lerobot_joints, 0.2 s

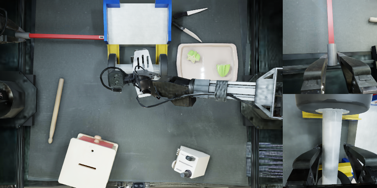R joints -6 21 10 -30 41 8, 120 9 53, 37 29 -88, 91 7 41, 43. L joints 108 -6 53 -42 64 131, 221 405 63, -1 -63 -77, -100 -2 2, 19. Camera -1 1 854, 3 -1 -100, 1 -100 1
{"right_j1.pos": -6.4, "right_j2.pos": 21.4, "right_j3.pos": 10.3, "right_j4.pos": -30.4, "right_j5.pos": 41.4, "right_j6.pos": 7.8, "right_grip.pos": 71, "left_j1.pos": 107.5, "left_j2.pos": -6.4, "left_j3.pos": 52.9, "left_j4.pos": -41.6, "left_j5.pos": 63.6, "left_j6.pos": 131.0, "left_grip.pos": 31}

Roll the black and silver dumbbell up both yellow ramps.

{"right_j1.pos": -12.4, "right_j2.pos": 21.6, "right_j3.pos": 8.8, "right_j4.pos": -30.1, "right_j5.pos": 41.4, "right_j6.pos": 4.7, "right_grip.pos": 68, "left_j1.pos": 107.5, "left_j2.pos": -6.4, "left_j3.pos": 52.9, "left_j4.pos": -41.6, "left_j5.pos": 63.6, "left_j6.pos": 131.0, "left_grip.pos": 0}
